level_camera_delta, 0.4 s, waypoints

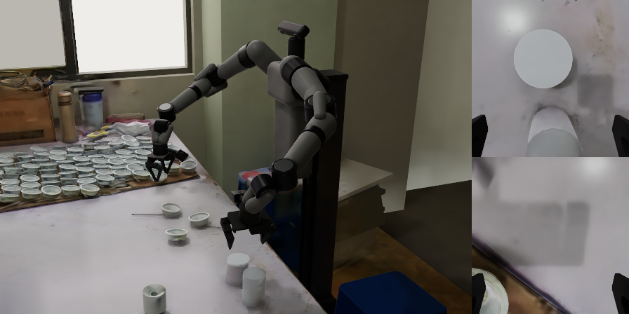R -290 779 1932, -1 100 1, -30 1 -95, 90. L 28 705 1265, -8 95 29, 95 -1 30, 89. Camera 849, 0 34 94, 100 0 0

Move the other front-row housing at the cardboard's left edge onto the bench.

R476478592500527499501 L500500500500500500500
